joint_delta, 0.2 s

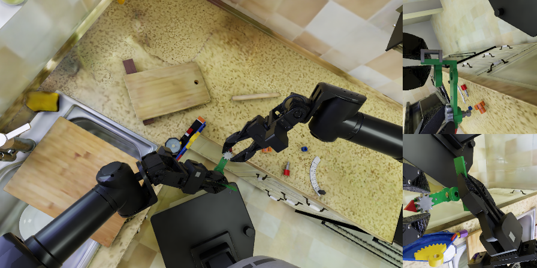R joints -70 -65 83 -109 -27 -1 64, 355 -115 149, -21 64 -74, 87 46 15, 33. L joints -81 38 -111 -95 -149 29 45, 272 -69 139, -47 -72 -50, 63 -68 38, 6. Camera 363 79 799, 13 -20 -97, -36 -92 14

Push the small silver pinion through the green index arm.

R499502500500504506502514 L499499501499501502500494
